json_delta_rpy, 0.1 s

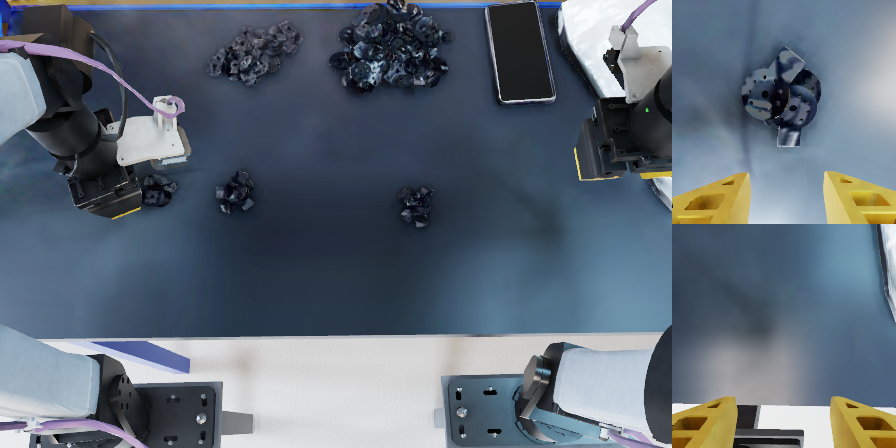R 232 -304 144, 0 -1 -100, 1 -100 1, 45. L 268 247 50, -1 0 -100, -93 -37 1, 32. Camera -12 -23 701, 33 2 -95, -2 -100 -3

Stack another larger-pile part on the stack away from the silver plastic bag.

{"left": {"grip": 0.34}}
